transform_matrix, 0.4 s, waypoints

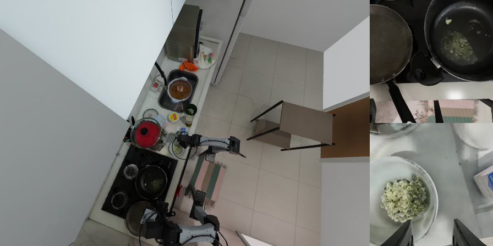R 280 -200 131, 43 2 -90, -26 -95 -15, 34. L 282 270 315, 47 -1 -88, -2 -100 1, 98. Camera 203 -42 1222, 9 -28 -95, -95 -31 0
right matrix: 0.865 -0.259 0.429 0.280 -0.298 -0.954 0.025 -0.200 0.403 -0.149 -0.903 0.131; gripper: 0.034
left matrix: 0.880 -0.017 0.475 0.282 -0.012 -1.000 -0.014 0.270 0.475 0.007 -0.880 0.315; gripper: 0.098

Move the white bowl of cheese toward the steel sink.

right matrix: 0.857 -0.258 0.447 0.296 -0.302 -0.953 0.030 -0.198 0.418 -0.160 -0.894 0.088
